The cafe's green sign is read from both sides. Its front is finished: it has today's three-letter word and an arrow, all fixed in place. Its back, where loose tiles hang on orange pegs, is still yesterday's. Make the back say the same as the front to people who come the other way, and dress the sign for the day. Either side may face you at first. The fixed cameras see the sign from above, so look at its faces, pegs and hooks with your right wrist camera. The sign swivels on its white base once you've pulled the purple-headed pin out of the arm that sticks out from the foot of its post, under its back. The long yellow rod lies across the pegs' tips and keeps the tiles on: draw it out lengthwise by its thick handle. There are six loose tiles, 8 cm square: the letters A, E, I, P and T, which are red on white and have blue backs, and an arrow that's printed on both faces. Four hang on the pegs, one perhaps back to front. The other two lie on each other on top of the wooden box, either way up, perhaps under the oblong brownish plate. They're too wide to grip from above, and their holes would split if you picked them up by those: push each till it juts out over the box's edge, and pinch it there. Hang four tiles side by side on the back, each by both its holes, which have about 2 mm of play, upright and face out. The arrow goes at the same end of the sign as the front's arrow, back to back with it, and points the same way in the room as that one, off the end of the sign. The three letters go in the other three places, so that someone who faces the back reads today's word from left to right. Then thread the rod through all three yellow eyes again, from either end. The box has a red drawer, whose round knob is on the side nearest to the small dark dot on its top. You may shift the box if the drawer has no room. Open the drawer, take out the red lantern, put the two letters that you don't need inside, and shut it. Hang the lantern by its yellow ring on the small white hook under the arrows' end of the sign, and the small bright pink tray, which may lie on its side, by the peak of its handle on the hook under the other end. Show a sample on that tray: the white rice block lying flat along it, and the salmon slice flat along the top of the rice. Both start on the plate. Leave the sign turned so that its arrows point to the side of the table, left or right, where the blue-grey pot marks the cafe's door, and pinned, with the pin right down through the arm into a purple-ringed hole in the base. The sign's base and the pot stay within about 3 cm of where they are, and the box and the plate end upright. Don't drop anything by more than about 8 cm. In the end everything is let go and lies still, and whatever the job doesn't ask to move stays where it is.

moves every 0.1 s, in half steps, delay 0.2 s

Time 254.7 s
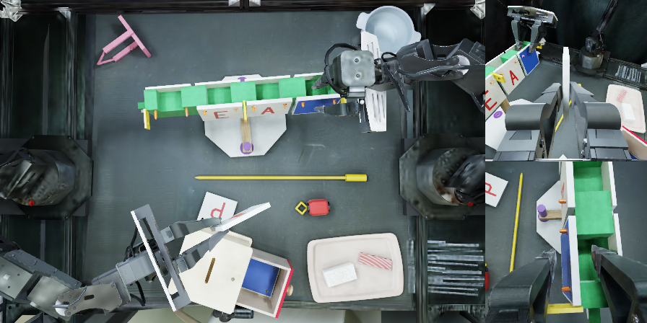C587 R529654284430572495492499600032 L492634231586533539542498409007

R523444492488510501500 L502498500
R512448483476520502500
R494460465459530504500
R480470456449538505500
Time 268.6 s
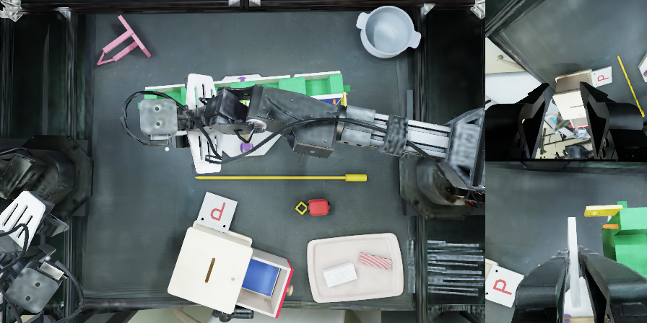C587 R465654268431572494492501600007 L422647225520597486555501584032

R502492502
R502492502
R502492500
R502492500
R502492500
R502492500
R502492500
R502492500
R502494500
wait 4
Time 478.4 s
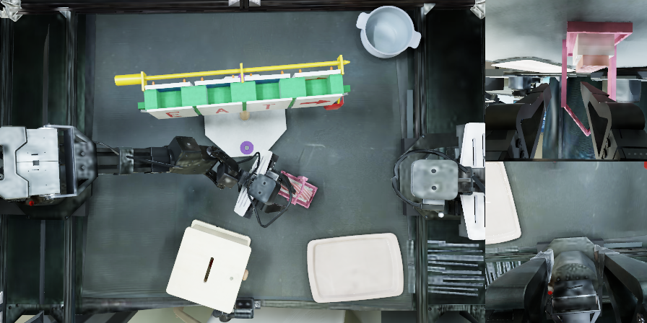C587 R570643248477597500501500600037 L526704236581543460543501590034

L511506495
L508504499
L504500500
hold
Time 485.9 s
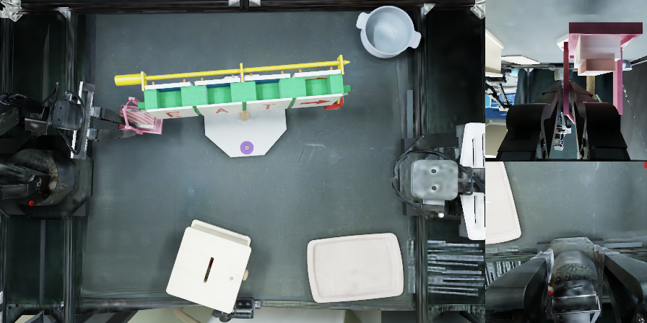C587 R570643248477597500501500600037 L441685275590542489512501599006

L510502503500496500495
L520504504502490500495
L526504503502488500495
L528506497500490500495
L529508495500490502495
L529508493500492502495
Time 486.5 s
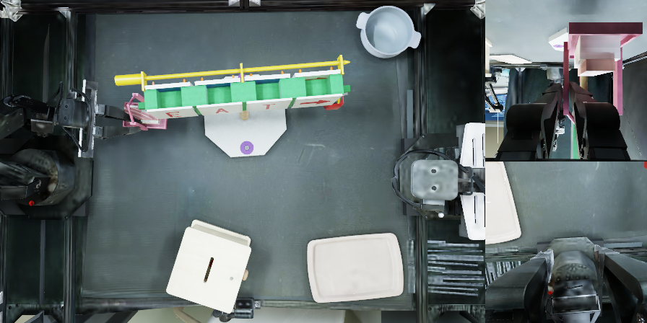C587 R570643248477597500501500600037 L444685277591542495505501600006

L525512491500494502495
L521516492500494502495
L513524493
L509526491
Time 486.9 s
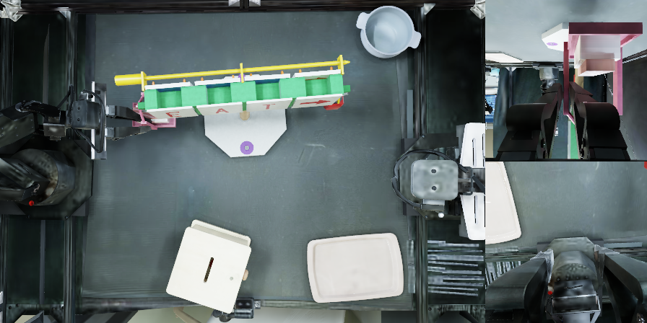C587 R570643248477597500501500600037 L450686278591542501499501600006

L503520490
L501520490
L501520490
L501518488500502502495
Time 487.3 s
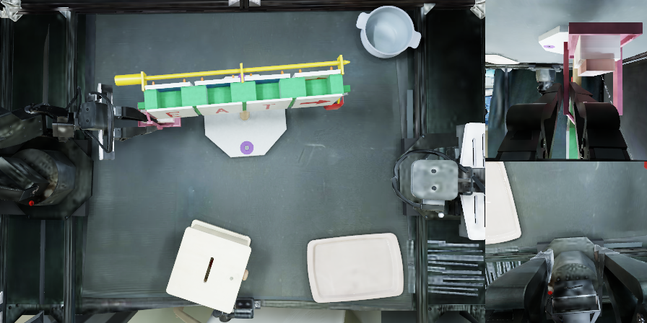C587 R570643248477597500501500600037 L452688278591542503497501600006

L499518486
L499520486
L499516486
L497512486
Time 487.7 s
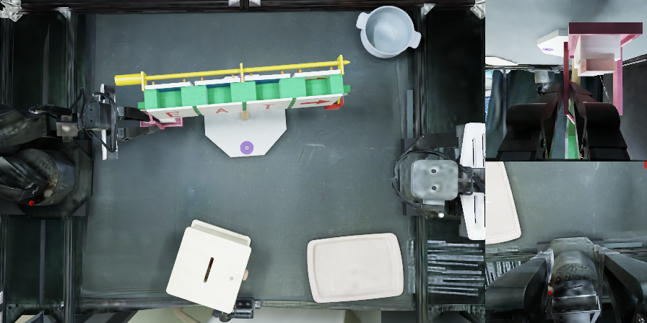C587 R570643248477597500501500600037 L452690279590542503496501600006

L495508485
L495506485
L495506487
L495506487
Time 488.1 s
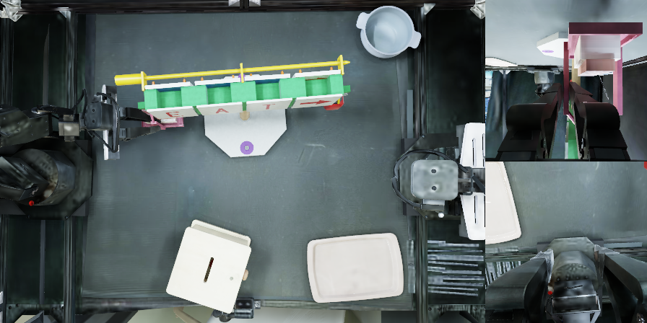C587 R570643248477597500501500600037 L452691278590542503496501600006

L495506487
L495506485
L495506485
L497506490
L497504490
L497504490
L497504490
L499502490
L499502490
L499504490
L499502492
L499502492
L499502492
L499502492
L499502492
L497504492
L497504492
L499502492
L499502492
L499502492
L499504488
L498504484
L498504484
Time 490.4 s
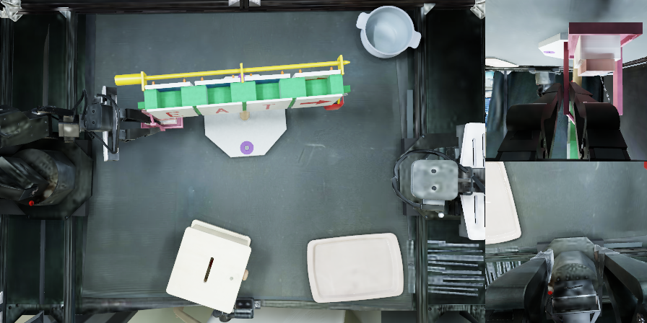C587 R570643248477597500501500600037 L452692278590543503496501600006

L497502488
L497504490502502500523
L497502492502502500523
L497504490500502500517
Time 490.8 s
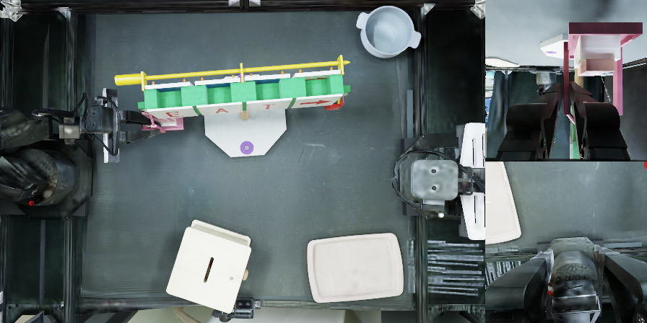C587 R570643248477597500501500600037 L452692277590543503496501600009

L497504490
L499504490
L497504490
L497504492
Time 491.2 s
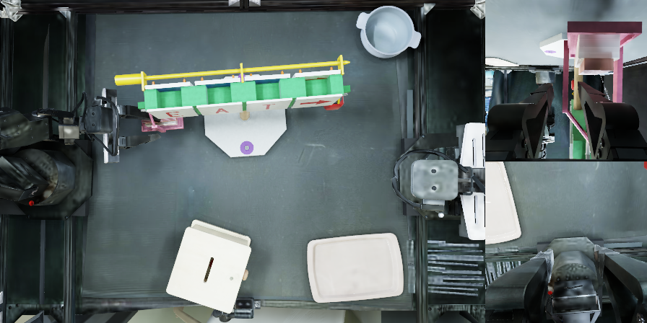C587 R570643248477597500501500600037 L452692277591542503496501600028

L497506490
L497504490
L497504492
L497504490
L497506490
L497504490
L481498490
L467490489
L456484493
L452484495
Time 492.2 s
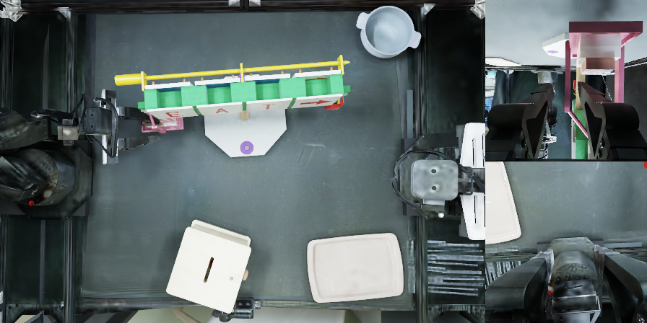C587 R570643248477597500501500600037 L451691276591542502497501600028

L457486484502506502500
L462484476502510502500
L475484453502522502500
L482482438502530502500
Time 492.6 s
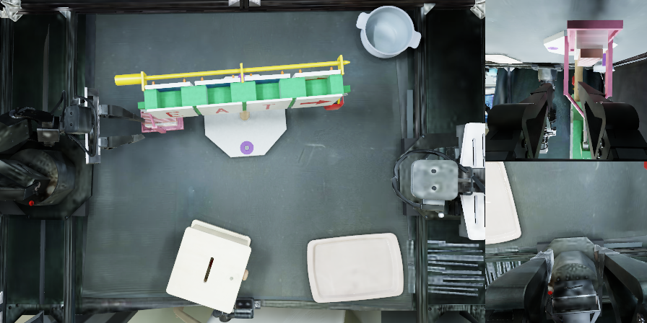C587 R570643248477597500501500600037 L444687276591542501498501600028

L496480425502536502500
L504478422502538502500
L517474417502540500500
L525472416502540500500
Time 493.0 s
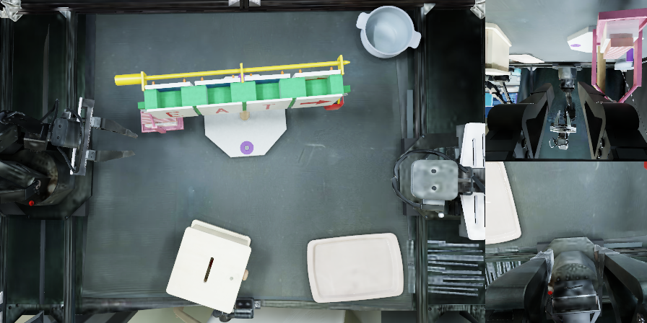C587 R570643248477597500501500600037 L442684265590542486514502599028

L533470419502536500500
L538472425504532500500
L551472433504520498500
L561472440502510498500
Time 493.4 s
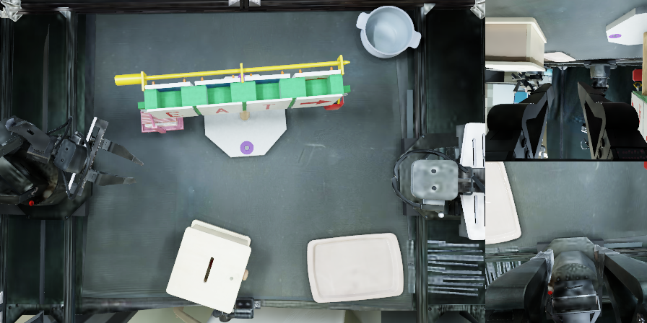C587 R570643248477597500501500600037 L446679250584543466537502593028

L566472443
L570472447
L572472447
L572472447
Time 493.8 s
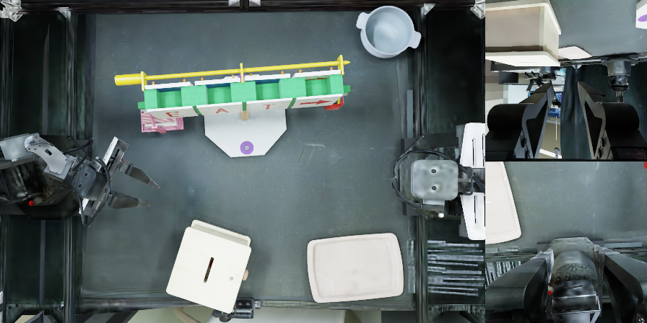C587 R570643248477597500501500600037 L454676240581543460544501590028

L546480467
L524488486
L512492501
L508492503
